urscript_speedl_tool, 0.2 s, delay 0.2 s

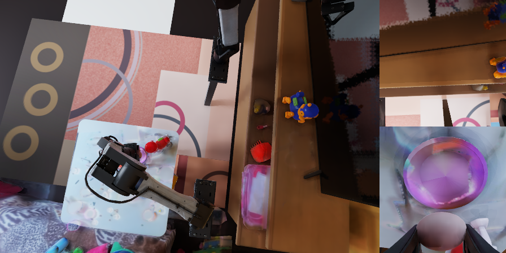R -261 1015 24, 19 98 -2, -8 4 100, 38. L 408 499 433, 45 89 -9, -14 -3 -99, 98. Camera 1091, 0 99 17, 100 0 0

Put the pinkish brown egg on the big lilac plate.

speedl(in_tool([-0.001, 0.000, 0.000, 0.00, -0.01, -0.02]), a=5) # right
rq_move(169) # right
speedl(in_tool([0.000, 0.000, 0.000, 0.00, 0.00, 0.00]), a=5) # left
rq_move(0) # left
